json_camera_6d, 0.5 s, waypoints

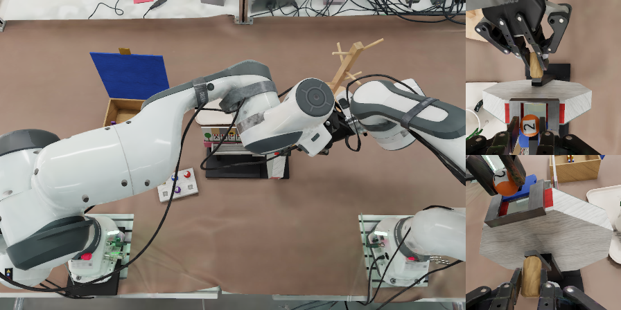R 220 -35 898, -66 35 66, 2 -88 48, 23. L 138 -52 812, 1 12 99, 0 99 -12, 25. Camera 1046, -1 -32 -95
{"right": {"position": [0.220, -0.035, 0.898], "rotation": [-0.749, -0.330, -0.574, 0.016, -0.875, 0.483], "gripper": 0.023}, "left": {"position": [0.138, -0.052, 0.812], "rotation": [1.000, 0.001, -0.008, -0.002, 0.993, -0.122], "gripper": 0.025}}

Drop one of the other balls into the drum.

{"right": {"position": [0.220, -0.033, 0.894], "rotation": [-0.749, -0.337, -0.571, 0.023, -0.874, 0.485], "gripper": 0.000}, "left": {"position": [0.144, -0.046, 0.824], "rotation": [1.000, 0.018, -0.018, -0.021, 0.988, -0.151], "gripper": 0.000}}
